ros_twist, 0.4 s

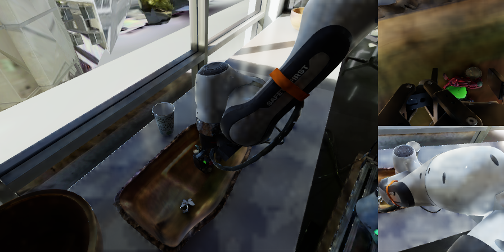R 459 224 28, -2 -1 -100, 3 100 -1, 67. Camera 203 568 574, 54 -53 -66, -72 -69 -4

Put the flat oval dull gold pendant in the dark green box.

twist: {linear: {x: 0.000, y: 0.000, z: 0.000}, angular: {x: 0.00, y: 0.00, z: 0.00}}
gripper: {position: 0.066}
